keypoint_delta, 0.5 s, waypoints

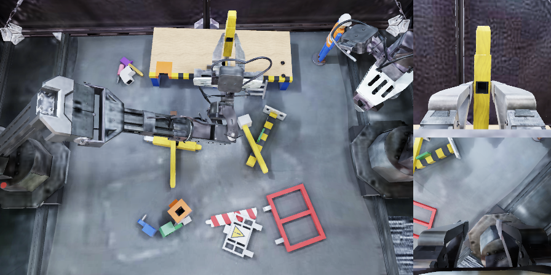R 338 574 273, -1 100 1, 76 0 65, 39. L 55 578 427, 5 -25 97, 100 -2 -6, 19. Camera 787, 0 95 31, 100 0 0

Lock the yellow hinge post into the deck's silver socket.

R500501500497499495503500502 L501510503479501502518500499
